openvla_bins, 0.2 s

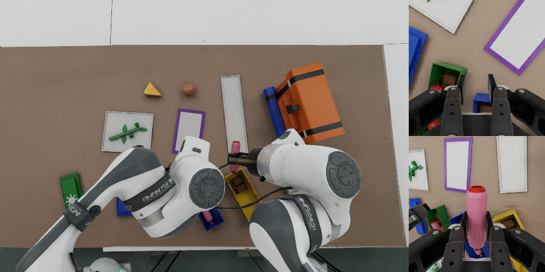R 93 62 659, -36 -1 93, 93 8 36, 26. L -89 90 714, -28 0 96, 86 -45 25, 32. Camera 870, -1 -12 -99

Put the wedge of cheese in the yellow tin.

121 144 133 128 137 115 0 117 111 127 127 128 128 95
